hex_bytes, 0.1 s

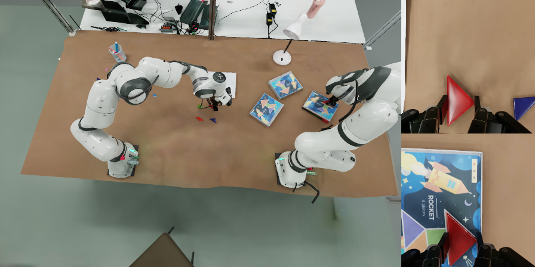R 879 1128 591, 8 99 11, 57 -13 81, 40. L 91 1154 565, 0 100 0, 4 0 -100, 40. Camera 1172, 0 95 31, 100 0 0

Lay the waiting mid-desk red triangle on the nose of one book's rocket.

8047F880C7F68017FFFF380180480A800800800FFE
